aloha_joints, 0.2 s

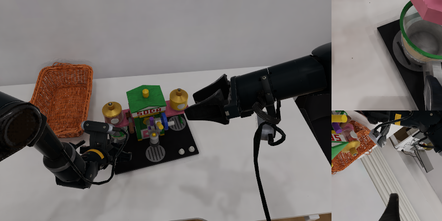R joints 6 83 -47 73 61 92, 274 -93 349, 16 86 -49, -81 40 43, 65. L joints -31 136 -46 -17 -44 -1, 379 115 45, 68 -20 -71, -27 -96 0, 8. Camera 8 -5 695, 60 -7 -80, -11 -99 0
[-0.547, 2.369, -0.798, -0.292, -0.766, -0.011, 0.08, 0.106, 1.452, -0.817, 1.277, 1.066, 1.609, 0.65]

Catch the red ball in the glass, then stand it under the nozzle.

[-0.527, 2.370, -0.815, -0.274, -0.737, 0.007, 0.00, 0.106, 1.452, -0.817, 1.277, 1.066, 1.609, 0.65]
